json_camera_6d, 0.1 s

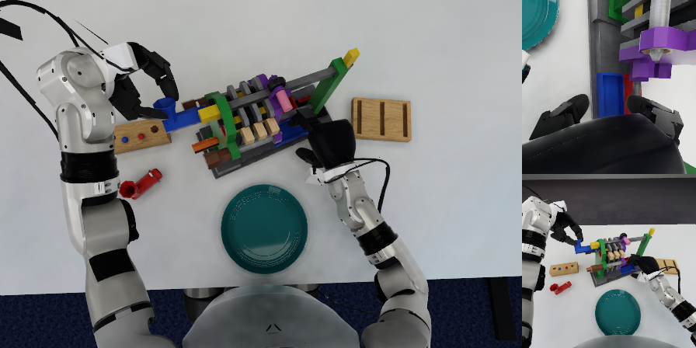R 74 -75 668, -56 -17 81, -30 -87 -39, 47, tips -14 53 126, -16 109 124, -48 41 56. L -148 -107 512, 57 55 61, 23 -82 53, 31, tips 9 57 124, 10 96 131, 47 35 55. Camera 692, 1 -20 -98
{"right": {"position": [0.074, -0.075, 0.668], "rotation": [-0.770, 0.465, -0.436, -0.304, -0.869, -0.390], "gripper": 0.047, "thumb": [-0.014, 0.053, 0.126], "index": [-0.016, 0.109, 0.124], "middle": [-0.048, 0.041, 0.056]}, "left": {"position": [-0.148, -0.107, 0.512], "rotation": [-0.792, 0.159, 0.589, 0.229, -0.817, 0.529], "gripper": 0.031, "thumb": [0.009, 0.057, 0.124], "index": [0.010, 0.096, 0.131], "middle": [0.047, 0.035, 0.055]}}

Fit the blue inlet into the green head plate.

{"right": {"position": [0.074, -0.075, 0.669], "rotation": [-0.771, 0.465, -0.435, -0.305, -0.869, -0.389], "gripper": 0.051, "thumb": [-0.014, 0.053, 0.126], "index": [-0.016, 0.109, 0.124], "middle": [-0.048, 0.041, 0.056]}, "left": {"position": [-0.145, -0.110, 0.514], "rotation": [-0.783, 0.178, 0.596, 0.226, -0.811, 0.539], "gripper": 0.013, "thumb": [0.009, 0.057, 0.124], "index": [0.010, 0.096, 0.131], "middle": [0.047, 0.035, 0.055]}}
